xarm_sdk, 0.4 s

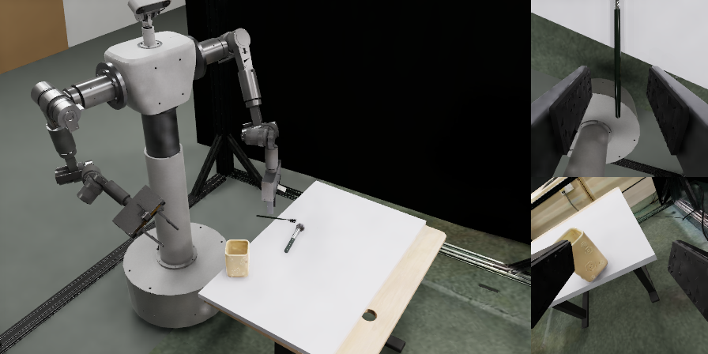R 432 -312 164, 89 19 -41, -1 -89 -45, 67. L 485 144 58, 1 0 -100, 53 -85 1, 39. Base. Camera 1602 -1059 1326, -57 60 -56, 72 69 0
right.set_servo_cartesian([431.8, -311.7, 164.4, -132.2, -52.7, -42.0])
right.set_gripper_position(608)
left.set_servo_cartesian([484.7, 144.3, 57.8, 179.6, -0.5, 32.3])
left.set_gripper_position(352)
base.move(0.0, 0.0, 0.0)

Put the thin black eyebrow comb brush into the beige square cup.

right.set_servo_cartesian([431.9, -311.5, 164.7, -132.0, -52.7, -42.1])
right.set_gripper_position(606)
left.set_servo_cartesian([469.5, 135.5, 20.4, 179.7, -0.3, 32.2])
left.set_gripper_position(258)
